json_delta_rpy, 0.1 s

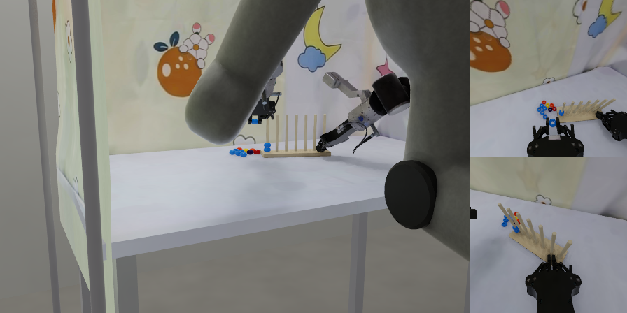R 531 -153 22, 78 20 -60, 25 -97 0, 3. L 563 30 106, 74 -28 -61, -36 -93 0, 17. Camera -563 626 271, 88 -42 -20, -43 -90 0

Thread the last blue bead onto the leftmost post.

{"left": {"position": {"x": 2.1, "y": -10.5, "z": 8.5}, "rotation": {"roll": 0.0, "pitch": -0.1, "yaw": -1.1}, "grip": 0.05}}
